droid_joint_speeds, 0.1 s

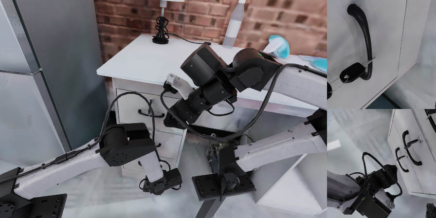R joints 65 49 60 -65 11 13, 118 -125 -64, 40 44 -81, 74 -67 1, 72. L joints -79 163 89 -7 -46 28, 201 -83 -504, 72 4 -69, -68 26 -69, 79. Camera -244 4 248, 78 -20 -60, -19 -98 9

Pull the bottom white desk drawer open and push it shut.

done
